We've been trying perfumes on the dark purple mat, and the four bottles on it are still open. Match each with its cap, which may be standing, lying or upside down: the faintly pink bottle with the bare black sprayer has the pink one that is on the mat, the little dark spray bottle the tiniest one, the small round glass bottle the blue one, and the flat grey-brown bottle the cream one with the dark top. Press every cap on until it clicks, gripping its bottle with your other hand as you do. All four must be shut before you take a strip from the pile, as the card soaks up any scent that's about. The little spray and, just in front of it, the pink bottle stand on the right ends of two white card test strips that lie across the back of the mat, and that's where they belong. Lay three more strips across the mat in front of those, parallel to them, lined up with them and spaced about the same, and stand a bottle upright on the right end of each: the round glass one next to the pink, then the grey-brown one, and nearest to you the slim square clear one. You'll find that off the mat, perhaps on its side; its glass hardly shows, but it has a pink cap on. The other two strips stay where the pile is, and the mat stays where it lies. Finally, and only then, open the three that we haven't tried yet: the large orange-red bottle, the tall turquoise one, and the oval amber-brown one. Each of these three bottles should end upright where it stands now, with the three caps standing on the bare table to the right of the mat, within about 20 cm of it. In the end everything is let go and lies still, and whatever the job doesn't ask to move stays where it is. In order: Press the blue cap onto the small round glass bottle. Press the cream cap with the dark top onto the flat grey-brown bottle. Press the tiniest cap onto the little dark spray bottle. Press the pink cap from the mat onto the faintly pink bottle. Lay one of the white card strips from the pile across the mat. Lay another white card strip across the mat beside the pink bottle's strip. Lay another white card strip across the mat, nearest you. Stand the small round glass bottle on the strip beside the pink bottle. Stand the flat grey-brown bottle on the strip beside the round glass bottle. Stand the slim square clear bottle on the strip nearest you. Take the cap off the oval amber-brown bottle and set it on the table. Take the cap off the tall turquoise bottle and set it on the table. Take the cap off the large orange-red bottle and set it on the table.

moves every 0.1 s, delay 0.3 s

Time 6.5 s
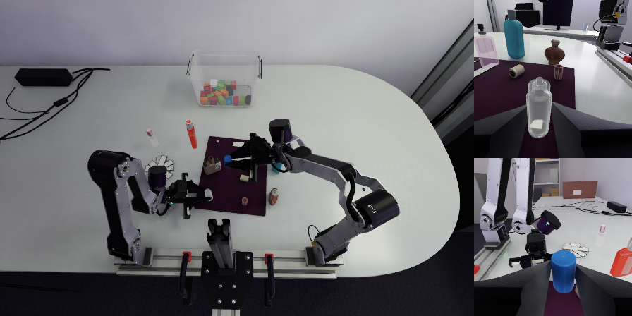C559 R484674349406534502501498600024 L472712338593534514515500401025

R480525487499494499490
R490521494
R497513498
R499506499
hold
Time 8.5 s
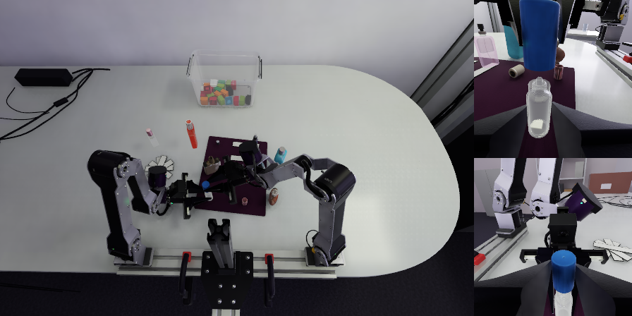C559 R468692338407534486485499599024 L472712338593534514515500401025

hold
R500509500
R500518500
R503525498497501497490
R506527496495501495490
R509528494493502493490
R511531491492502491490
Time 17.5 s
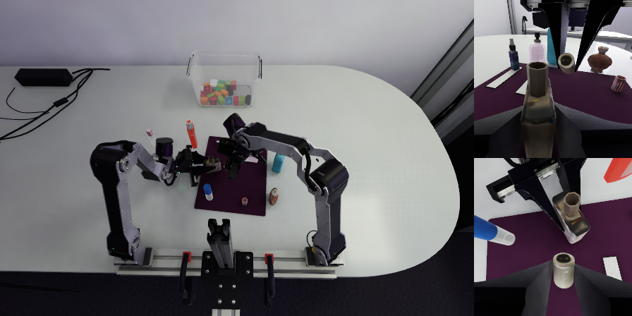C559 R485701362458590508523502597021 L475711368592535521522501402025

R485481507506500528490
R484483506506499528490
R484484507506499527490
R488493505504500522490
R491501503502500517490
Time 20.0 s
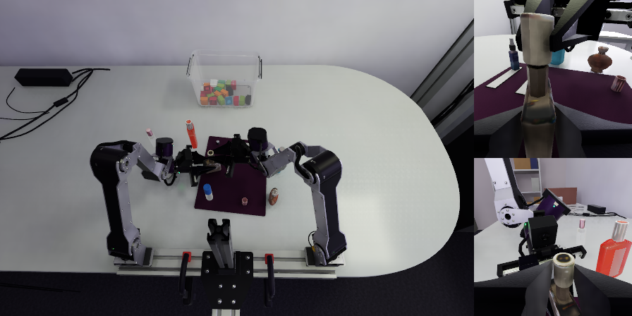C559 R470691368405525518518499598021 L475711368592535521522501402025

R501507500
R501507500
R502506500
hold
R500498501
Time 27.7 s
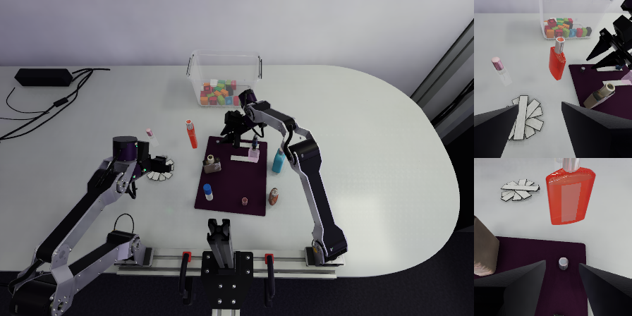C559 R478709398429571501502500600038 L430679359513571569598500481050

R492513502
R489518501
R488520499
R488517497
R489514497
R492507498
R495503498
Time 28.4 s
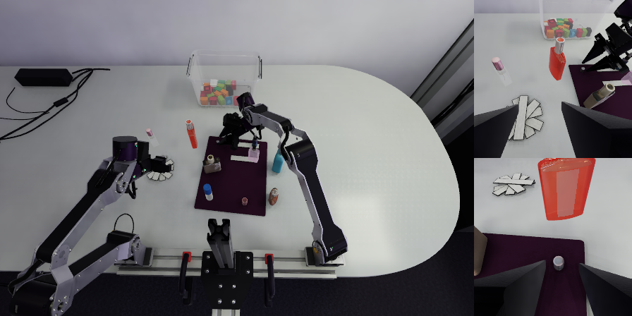C559 R476714399429571502502499600038 L430679359513571569598500481050

R496500499499500500462
R496499499500500500462
R497500498500500500477
R497500497499500500488
R497499498499499500488
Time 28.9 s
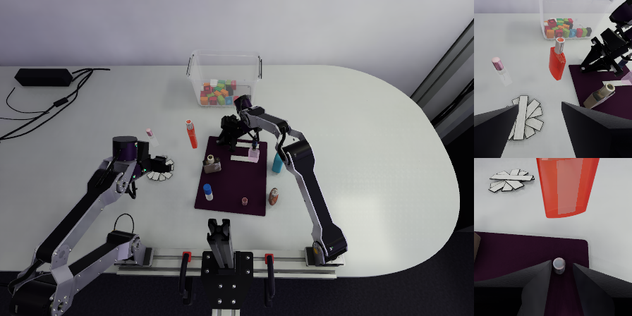C559 R475717399429571502502499600018 L430679359513571569598500481050

R498499499500499500488
L506498505499504501495
L512495510498508501495
L526495520497517501500
L535498527497522500500
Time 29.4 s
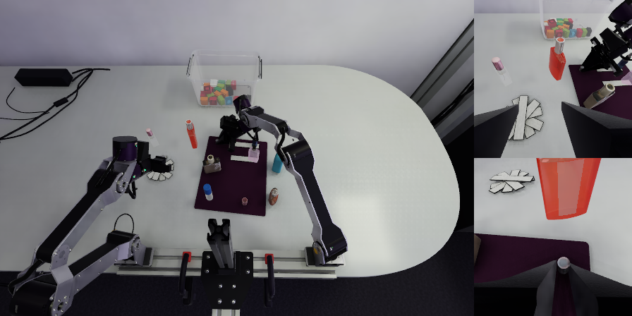C559 R474717399430571502502500600013 L430679359514571569598500481049

R500491500 L542501533496526500500
R500483500 L546503536496528500500
R502466501500501500490 L548503538495528500500
R503452502 L548504538495528500500
R518453502502505501490 L548506537495528500500
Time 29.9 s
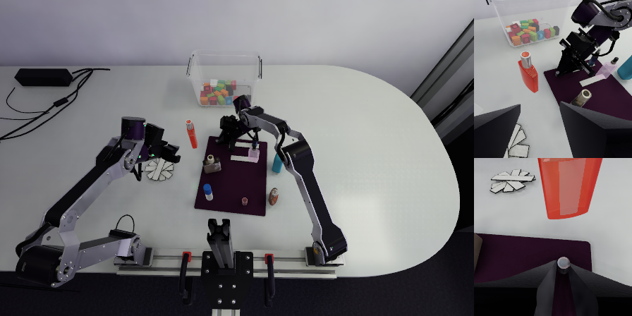C559 R474716398430571501502501600013 L445675369536572559586499449045

R533460502503509501490 L548509536496528499500
R552469500501515500490 L550515533497529496500
R564473500501518500490 L550520530498529494500
R566473499501517500490 L549528524499528492500
R565472499501517500490 L549533520500526490500
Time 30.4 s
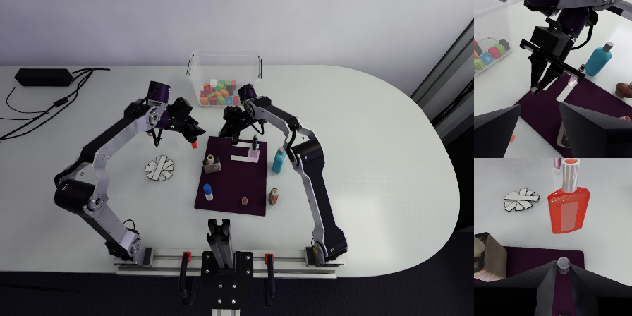C559 R480701397430571505508500600013 L468674385561573533551496414045

R552478500502514501490 L548537515500526489500
R541485500502511501490 L547539512501526488500
R524497500501507500490 L546543511501525487500
R513507500500504500490 L545547510501524487500
R506507501 L535554506500519490500
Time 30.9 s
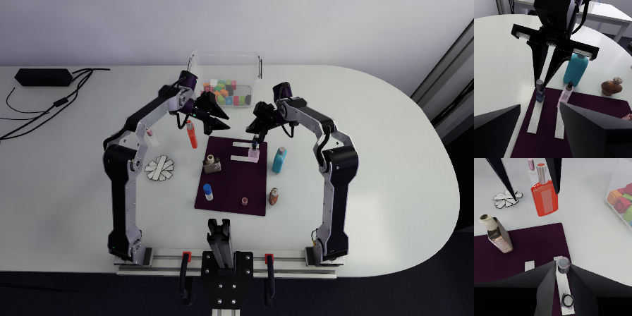C559 R506691396433571522531500595013 L491682394581559500504495400045

R505504501 L527559502499514493500
R504501502 L515550499498507496500
R503501502 L507538498499503498500
R503501502 L502519498
R503501502 L501506499
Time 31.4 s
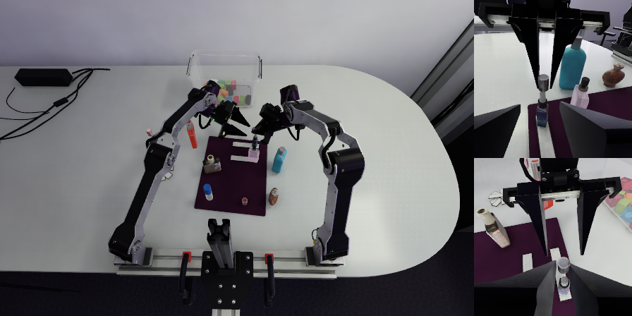C559 R510693395434571524534500594013 L507700397586544475472500404045

R503501501
hold
hold
hold
hold
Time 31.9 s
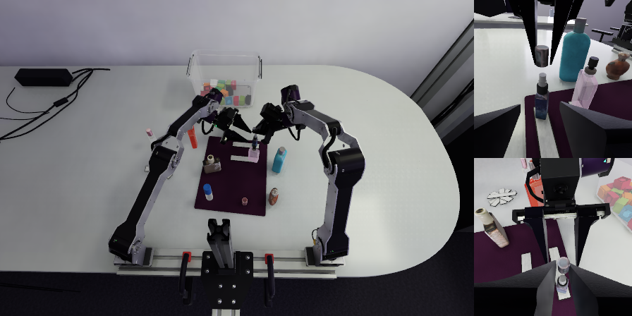C559 R511693395434571525535500594013 L508706397586543473471499404045

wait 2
L506504498500503500500
L510507496500505500500
L516513494499505500500
L518519493499505501500
L515517493499504501500
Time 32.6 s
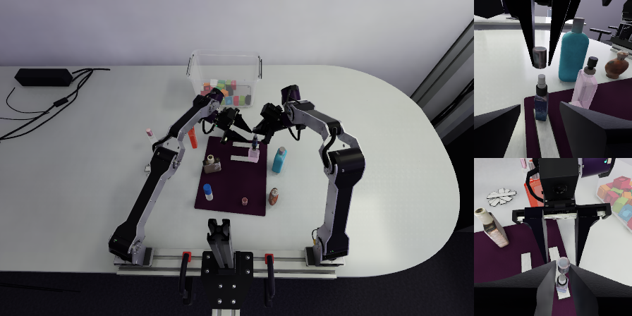C559 R511693396434571525535500594013 L509706396586543471468501405045

L511512495498503501500
L506505499499502501460
L502501502499501501460
L500500503499501501470
L500499502499501501483
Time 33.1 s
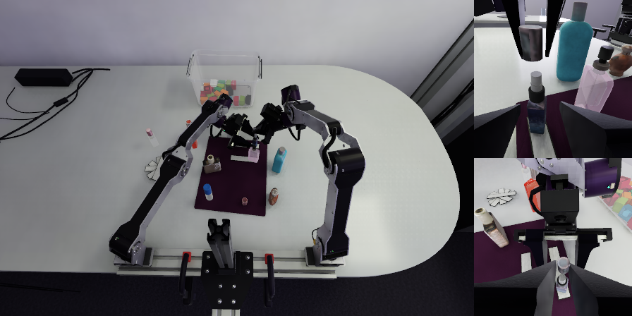C559 R511693395434571525535500594013 L515712393585542467464501407038

L500499502499501501483
L500499502499501501483
hold
hold
hold
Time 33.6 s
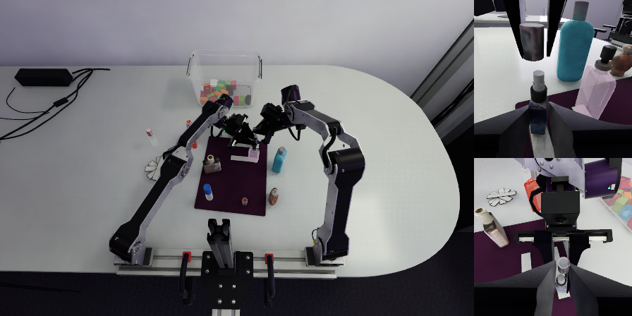C559 R511693396434571525535500594013 L516712393585542468464500407018

hold
R503503497 L500500500500500500490
R506505495
R505506495
R502503498
R501503498
R501504497
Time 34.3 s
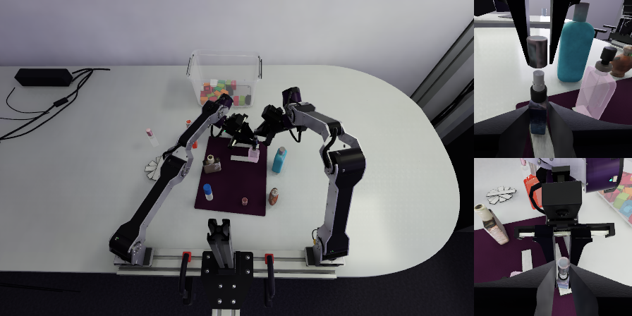C559 R512695394434571525536501593013 L516712393585542468464500407018

R500506499
R498507501
R498505502
R499503501
hold
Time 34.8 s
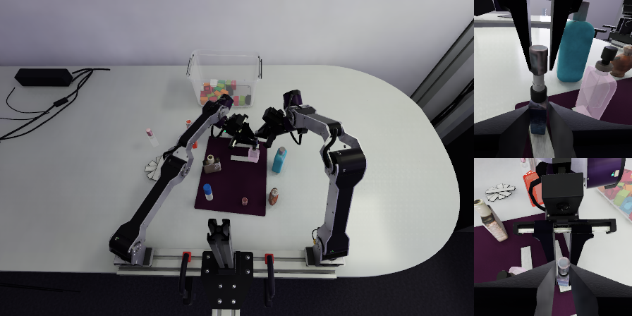C559 R513697394434571525536500593013 L516712393585543468464500407018

hold
hold
R500507499
R501514498499499499490
R503519495497500498490
R505524491494501497490
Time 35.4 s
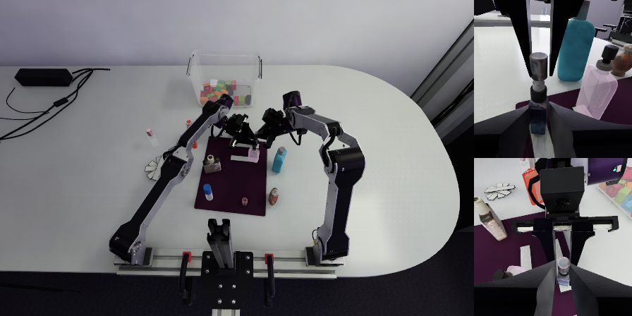C559 R513698394434571525536500593013 L516712393584543468464501407018

R506524489493501496490
R507525488492502495490
R507523488492502496490
R507522488493502496490
R505515492495501497490
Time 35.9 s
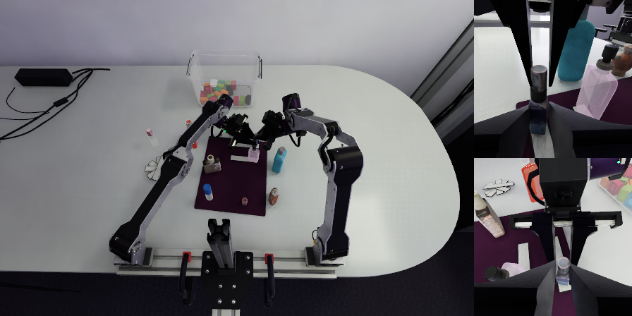C559 R513701394434571525535500594013 L516712393585543468464501407018

R503507496497501498490
R501503498499500499490
R500499501500500500490
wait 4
R501501499499500500518 L500500500500500500521
R501501499499500500518 L500500500500500500521
R501501499500500500513 L500500500500500500516
L500500500
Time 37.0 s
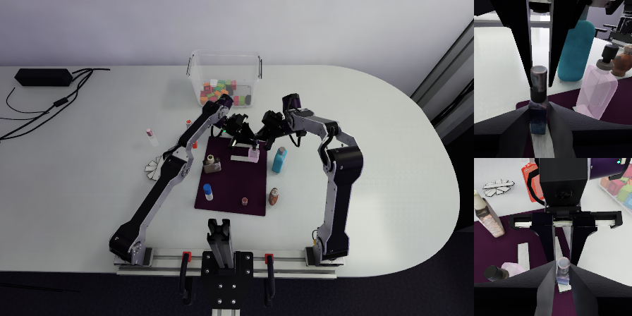C559 R513701394434571525535499594014 L516712393585543468464501407019

hold
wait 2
R501490500
R501480500
R503461499 L491496504
R505446499501501500500 L482492507
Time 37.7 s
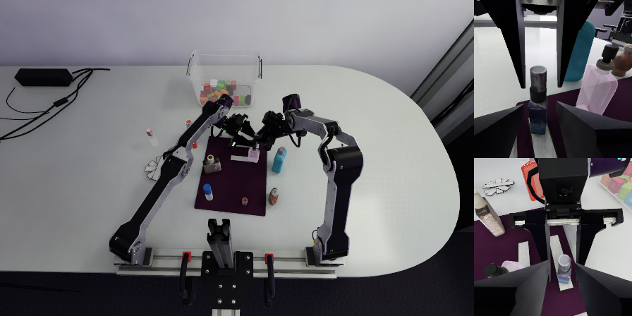C559 R513701394434571524535500594029 L516712393585543468464501407037

R502447495496505496515 L475478508499493502513
R500466496497504496515 L479479506499492502513
R496473492494505495508 L477466502500488501508
R491487474486509491500 L474450493499481503500
R486492461482511488500 L469434486497474505500
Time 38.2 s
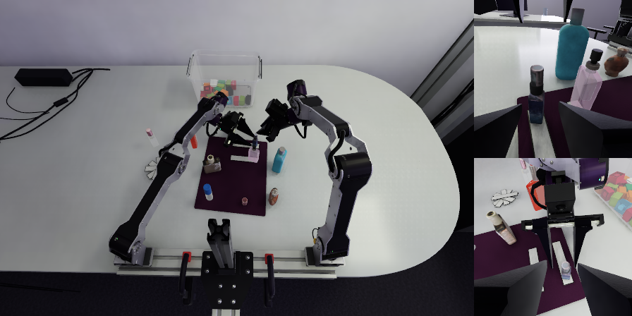C559 R516685393438574524539503592038 L510709395585543469467499406046

R481493452481511487500 L464419482498468506500
R480494448479512486500 L460407479499464506500
R480495446479512486500 L456403474499461506500
R480496446479512486500 L453403471500460506500
R481497447478511485500 L446414467500460505500
